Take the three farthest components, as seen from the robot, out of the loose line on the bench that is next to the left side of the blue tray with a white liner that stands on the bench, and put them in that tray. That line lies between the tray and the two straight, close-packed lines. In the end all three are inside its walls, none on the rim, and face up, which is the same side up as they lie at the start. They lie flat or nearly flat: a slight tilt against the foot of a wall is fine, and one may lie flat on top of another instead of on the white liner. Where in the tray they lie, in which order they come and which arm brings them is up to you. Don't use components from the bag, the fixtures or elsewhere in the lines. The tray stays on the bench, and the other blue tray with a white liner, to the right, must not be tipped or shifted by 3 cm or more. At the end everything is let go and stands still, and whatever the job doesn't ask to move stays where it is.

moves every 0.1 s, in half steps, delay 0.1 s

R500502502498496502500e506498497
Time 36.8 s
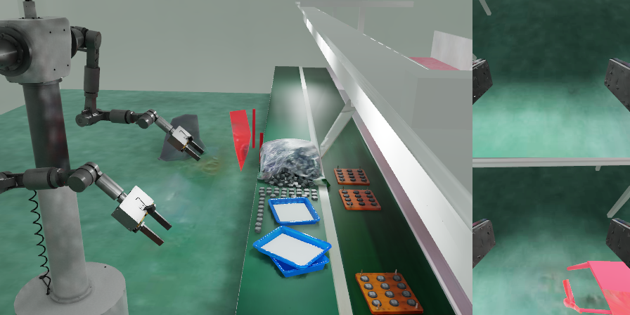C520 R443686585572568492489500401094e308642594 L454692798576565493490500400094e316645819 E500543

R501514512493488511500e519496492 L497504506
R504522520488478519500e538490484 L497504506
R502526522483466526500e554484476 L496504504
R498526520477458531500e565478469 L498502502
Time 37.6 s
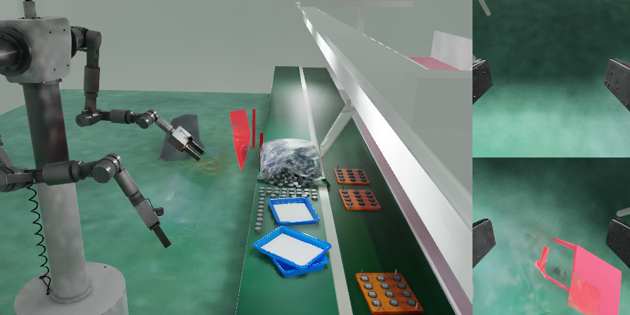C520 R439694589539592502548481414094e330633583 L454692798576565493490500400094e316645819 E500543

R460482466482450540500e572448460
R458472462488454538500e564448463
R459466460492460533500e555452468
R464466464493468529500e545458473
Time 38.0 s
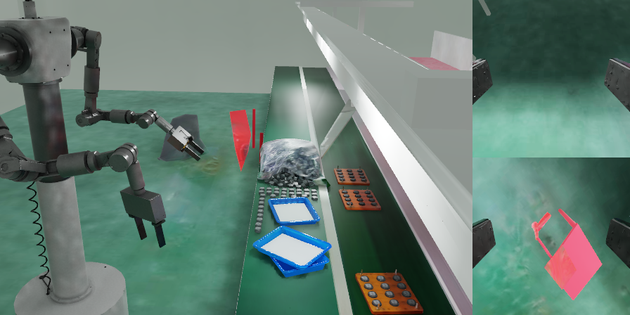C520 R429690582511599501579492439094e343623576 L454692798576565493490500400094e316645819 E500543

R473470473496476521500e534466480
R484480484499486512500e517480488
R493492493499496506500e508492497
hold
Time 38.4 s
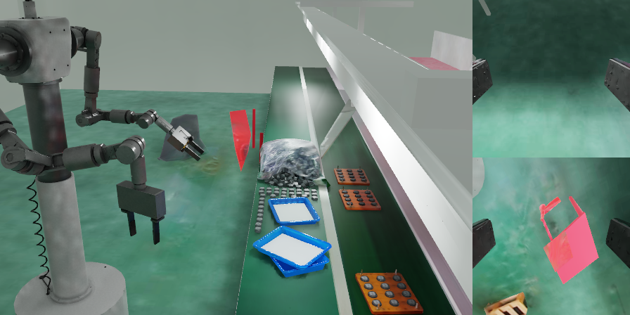C520 R426685578501600500586499449094e349617573 L454692798576565493490500400094e316645819 E500543

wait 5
B505501504
B510501508
B515502511
B518503513
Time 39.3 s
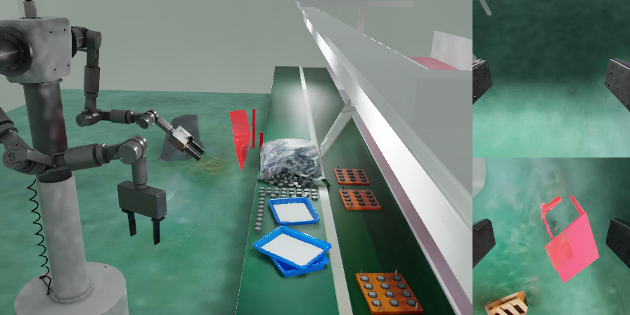C520 R428685579500600500586500449094e352617573 L455692800576565493491500400094e317645819 E500543

B519504514
B519504514
B518504514
B518504514
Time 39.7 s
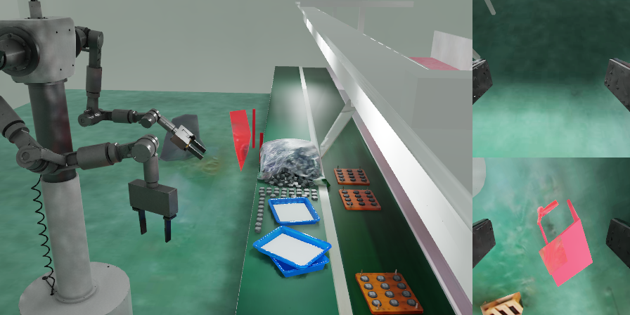C520 R437685583500600500588500452094e361617575 L458692804576565495494500400094e319645819 E500543

B518504514
B519503514
B519503514
B519503514
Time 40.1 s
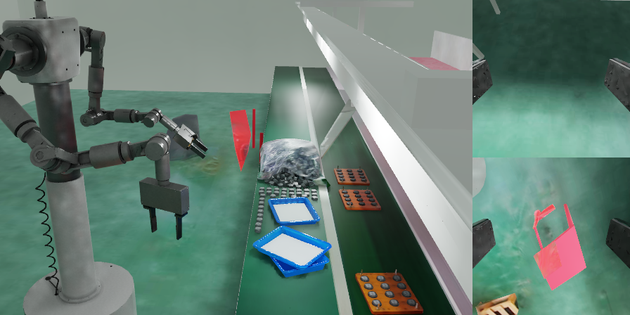C520 R445685587500600500589500454094e369617577 L460692809576565497497500400094e321645820 E500543

B519504514
B519504514
B519504514
B519504515
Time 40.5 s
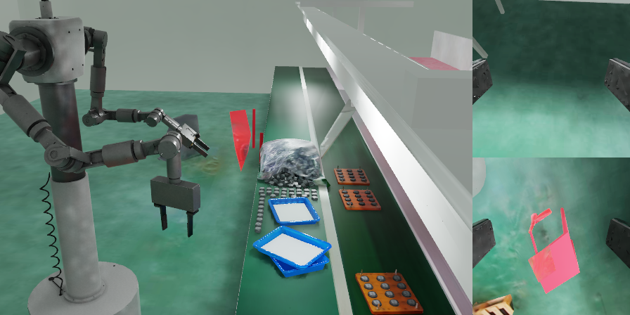C520 R454685591500600500590500457094e378617579 L462692813576565500499500400094e323645821 E500543

B519504515
B519504514
B518503514
B518503514
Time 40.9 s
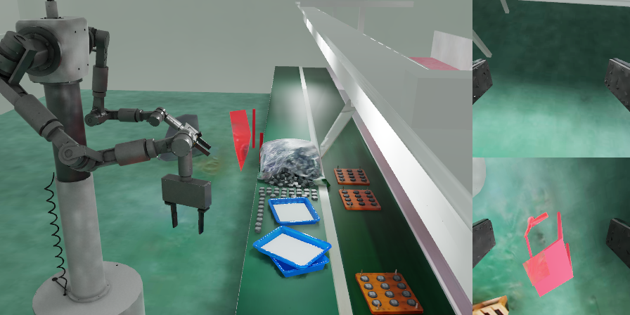C520 R462685596500600500591500459094e387617581 L464692818576565502502500400094e325645822 E500543

B518503515
B519504515
B519504515
B519504514
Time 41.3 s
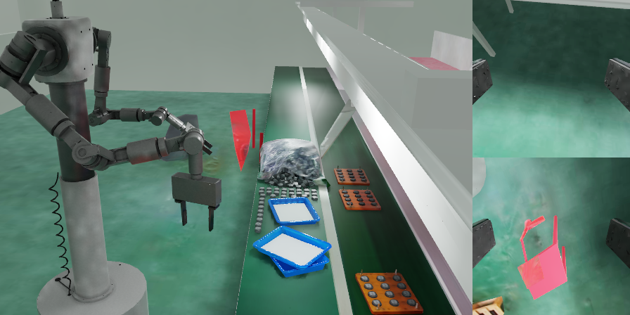C520 R470685600500600500592500462094e395617584 L466692823576565504505500400094e327645822 E500543

B519504514
B519503514
B519503514
B519503514
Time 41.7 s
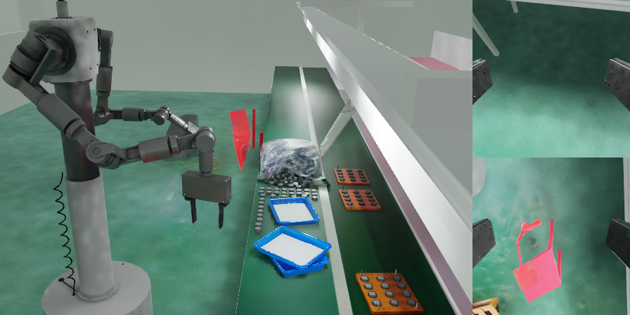C520 R478685605500600500593500464094e404617587 L468692827576565506508500400094e329645823 E500543

B519504515
B519504515
B519504515
B519504514
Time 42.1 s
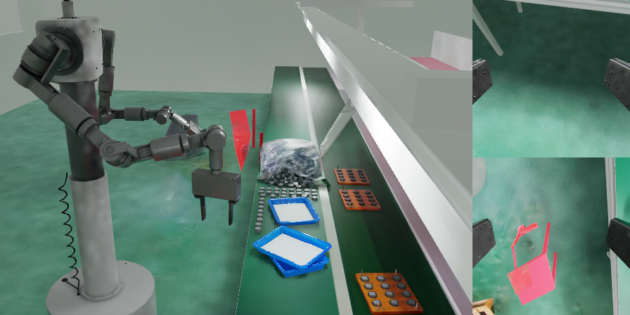C520 R486685611500600500594500467094e412617590 L470692832576565508511500401094e331645824 E500543

B519503514
B519503514
B519503514
B518504515
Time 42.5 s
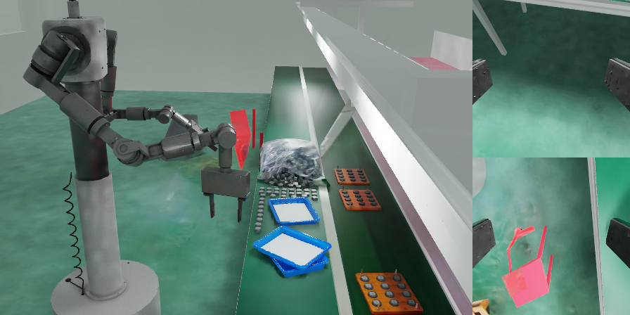C520 R494685616500600500595500470094e421617593 L472692837575565510513500401094e333645825 E500543

B518504515
B518504514
B519503514
B519503514
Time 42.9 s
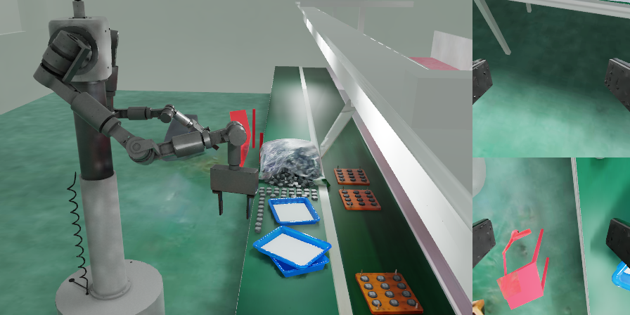C520 R501685621500600500596500472094e429617597 L473692842575565512516500401094e334645826 E500543

B519503514
B519503515
B519504514
B519504514
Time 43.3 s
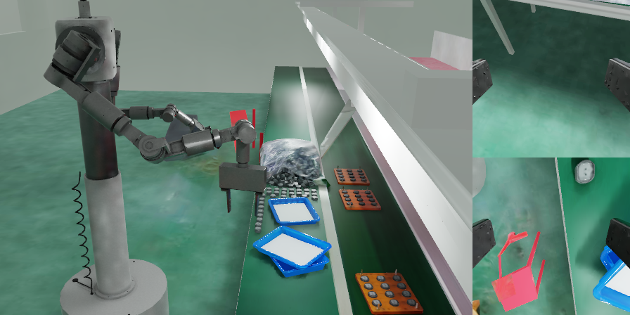C520 R509685627500600500597500475094e437617601 L474692847575565514519500402094e336645827 E500543

B519504514
B519503514
B519503515
B519503515
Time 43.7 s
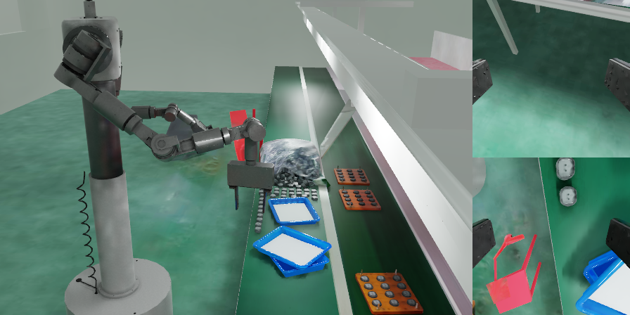C520 R516685633500600500597500478094e445617605 L475692852574565516521500402094e338645829 E500543

B519503514
B519503514
B519503514
B519503515
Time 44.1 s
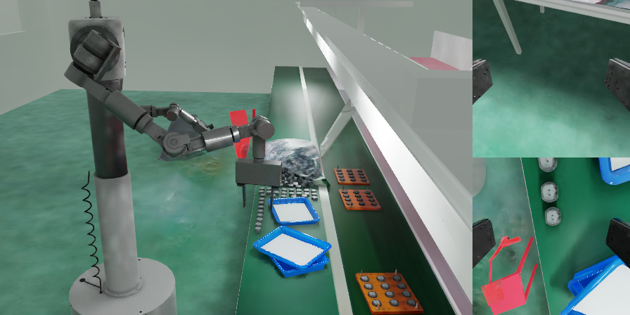C520 R523685639500600500598500480094e453617609 L476692857574565518524500403094e340645830 E500543

B519504515
B519504514
B519504514
B519503514
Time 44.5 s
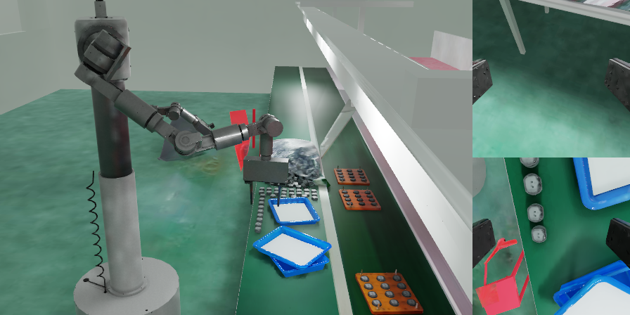C520 R530685646500600500599500483094e461617613 L477692862573565520527500404094e341645831 E500543

B519503514
B519503515
B519503515
B519503514
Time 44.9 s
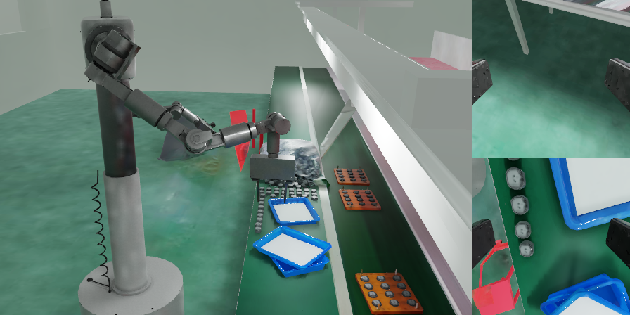C520 R537685652500600500599500486094e468617618 L478692867573565522529500404094e343645832 E500543

B519503514
B519503514
B518503514
B518504515
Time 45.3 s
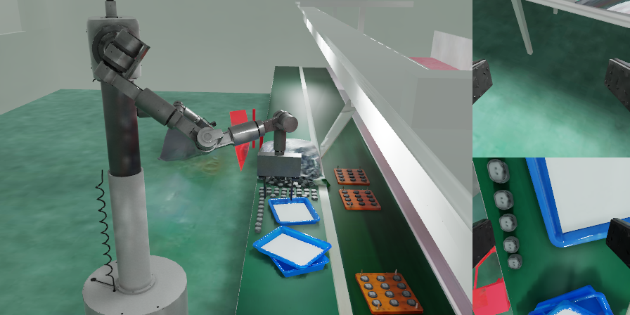C520 R544685659500600500599500488094e476617623 L479692872572565524532500405094e345645833 E500543

B518504515
B519504514
B519503514
B519503514
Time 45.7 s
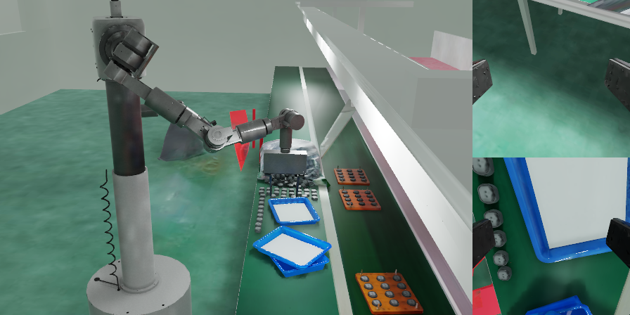C520 R550685666500600500600500491094e483617628 L479692877571565526535500406094e346645835 E500543

B519503515
B519503515
B519503515
B519503514
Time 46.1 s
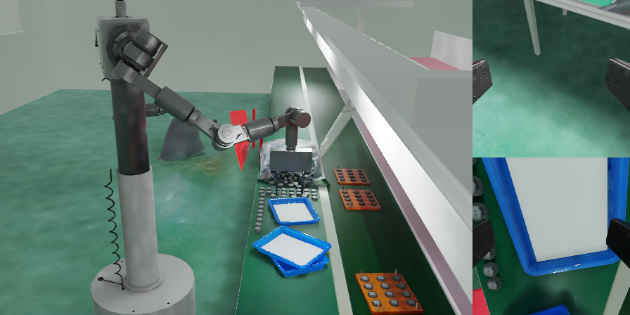C520 R556685673500600500600500494094e490617633 L479692882570565528537500407094e348645836 E500543

B519503514
B519503514
B519503514
B519503514
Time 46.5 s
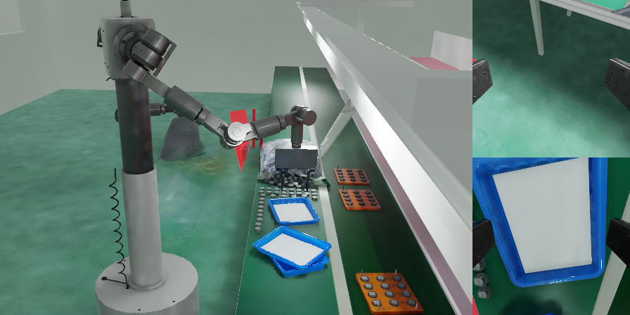C520 R562685680500600500600500497094e498617639 L479692887570565530540500408094e349645837 E500543

B519503514
B519503514
B519503515
B519503515
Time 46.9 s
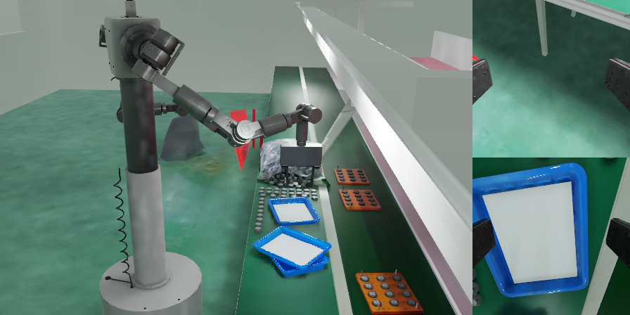C520 R568685688500600500600500500094e504617644 L480692892569565532542500409094e351645839 E500543

B519503514
B519503514
B519503514
B519503514
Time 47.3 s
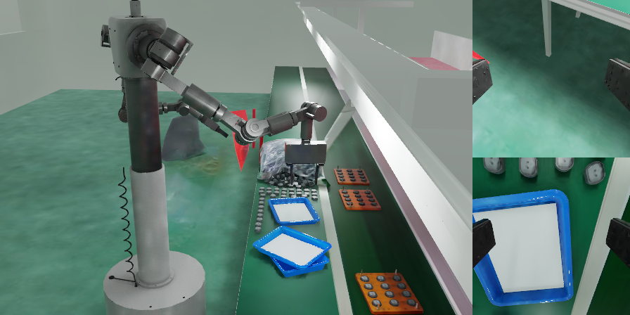C520 R573685695500600500600500502094e511617650 L480692897568565534545500411094e352645840 E500543

B519503515
B519503515
B519503514
B519503514
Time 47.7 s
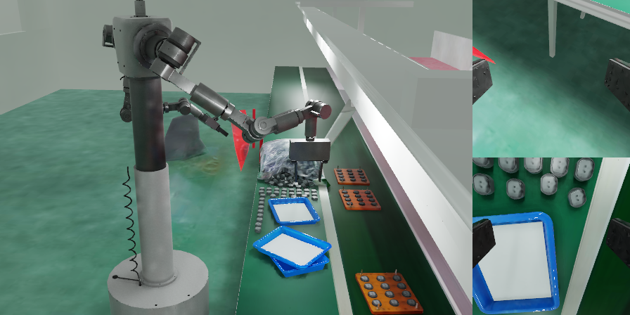C520 R578685703500600500600500505094e518617656 L479692902567565536547500412094e353645842 E500543

B514502510
B509501506
hold
hold
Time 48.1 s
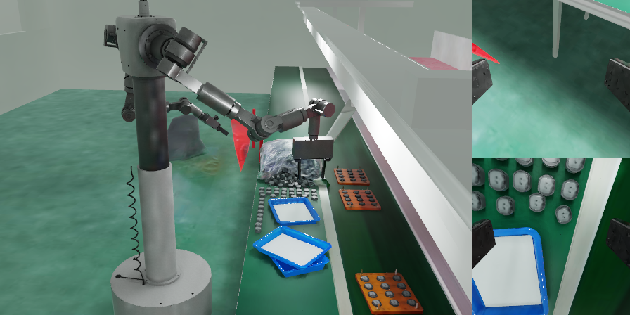C520 R582685708500600500600500507094e522617660 L479692905566565537549500413094e354645843 E500543

hold
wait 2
R502510501500494500500e499500497
R508532502502478501500e505498496
R515554497502464501500e508494493
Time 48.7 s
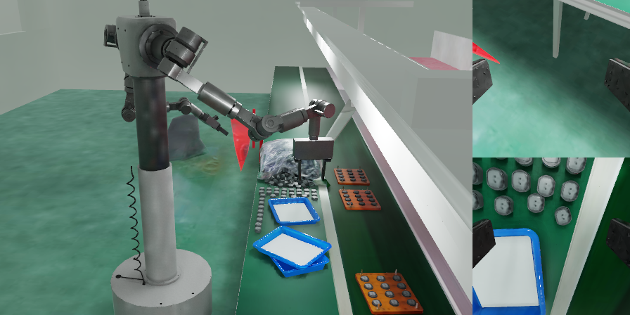C520 R582689708500600500599500516094e523617660 L479692905566565537549500413094e354645843 E500543

R521562491500460500500e510492494
R521556486498464499500e509492496
R513534489501478498500e505496496
R505512496501492498500e500500496
